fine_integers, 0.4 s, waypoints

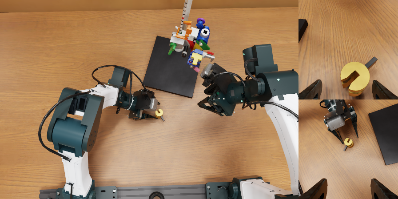R 268 -128 235, 15 61 -78, 84 -49 -22, 50. L 295 9 26, -16 -84 -52, -98 20 -3, 56. Camera 34 43 928, 32 -1 -95, -3 -100 0
26776,-12766,23455,-22784,-11912,-5981,4984,29479,861,2576,13944,-17413,8171,5585

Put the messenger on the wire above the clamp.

26765,-12753,23443,-22786,-11915,-5990,5056,28558,286,1805,14094,-17191,7814,5562
